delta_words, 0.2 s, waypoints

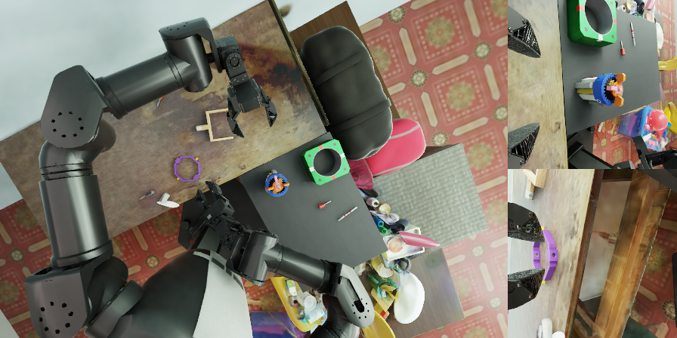R -186 770 -151, -53 70 48, -69 -2 -72, 34. L 11 678 45, 26 69 -67, -93 0 -37, 85. Camera 819, 0 99 -11, 100 0 0

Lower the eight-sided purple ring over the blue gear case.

R right 55 up 43 away 6 tipaway 2 cw 3 tipleft 9 open 1 L right 0 tipaway 0 close 1
